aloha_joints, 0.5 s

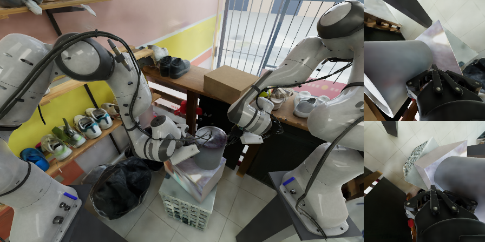R joints -27 54 44 -154 30 203 -41, 314 -271 -110, 1 39 -92, -25 89 37, 0. L joints -44 52 -24 -125 -30 201 -39, 254 -60 -104, 11 -40 -91, -20 89 -42, 0. Camera -235 0 624, 73 -3 -69, -6 -100 -2
[-0.771, 0.903, -0.415, -2.178, -0.530, 3.510, -0.672, 0.00, -0.478, 0.936, 0.773, -2.689, 0.522, 3.543, -0.720, 0.00]

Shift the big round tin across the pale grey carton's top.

[-0.623, 0.857, -0.529, -2.308, -0.432, 3.623, -0.692, 0.00, -0.308, 0.980, 0.850, -2.643, 0.513, 3.578, -0.558, 0.00]
